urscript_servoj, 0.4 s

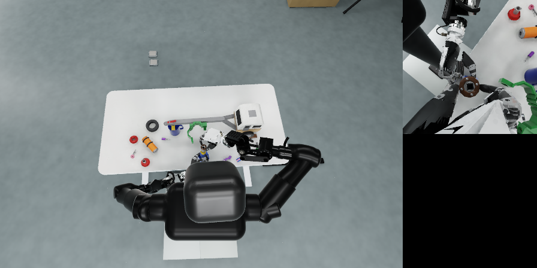R joints 98 -41 -1 119 -50 13 -26, 293 1 232, -29 40 -87, 78 63 3, 30, tips -17 118 199, -17 165 214, -29 117 165, -49 121 160, -70 124 156. L joints -16 25 -11 -97 -110 -14 25, 292 3 77, 94 -24 -23, -26 -97 -3, 32, tips 20 104 206, 21 167 209, 30 114 158, 51 119 153, 72 125 149. Camera 2 26 1207, 35 -1 -94, 0 -100 1
servoj([1.7096, -0.7217, -0.0234, 2.0694, -0.8709, 0.2236, -0.4485]) # right
rq_move(175) # right
set_thumb([-0.017, 0.118, 0.199]) # right
set_index([-0.017, 0.165, 0.214]) # right
set_middle([-0.029, 0.117, 0.165]) # right
set_ring([-0.049, 0.121, 0.160]) # right
set_little([-0.070, 0.124, 0.156]) # right
servoj([-0.2775, 0.4342, -0.1937, -1.6868, -1.9227, -0.2411, 0.4322]) # left
rq_move(174) # left
set_thumb([0.020, 0.104, 0.206]) # left
set_index([0.021, 0.167, 0.209]) # left
set_middle([0.030, 0.114, 0.158]) # left
set_ring([0.051, 0.119, 0.153]) # left
set_little([0.072, 0.125, 0.149]) # left

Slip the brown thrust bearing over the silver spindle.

servoj([1.7282, -0.7119, -0.0779, 2.0695, -0.8805, 0.1831, -0.4277]) # right
rq_move(255) # right
set_thumb([-0.017, 0.117, 0.199]) # right
set_index([-0.017, 0.166, 0.214]) # right
rq_move(255) # left
set_thumb([0.019, 0.104, 0.206]) # left
set_index([0.021, 0.166, 0.209]) # left
set_middle([0.030, 0.114, 0.157]) # left
